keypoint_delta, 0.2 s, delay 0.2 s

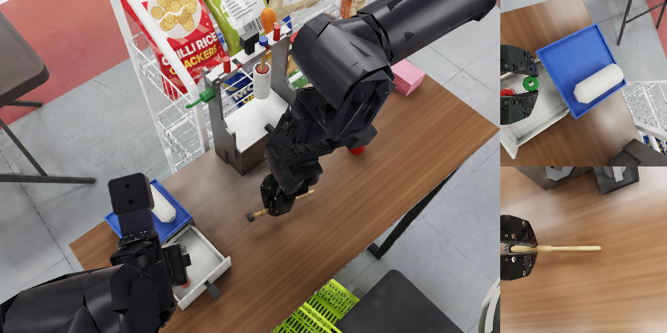R 31 710 313, -21 97 -9, 45 2 -89, 7. L -148 698 219, -10 91 41, 97 0 24, 21. Camera 774, -1 87 49, 100 1 0

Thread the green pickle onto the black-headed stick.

R514474518433468484409461493 L539405522480498497520498508
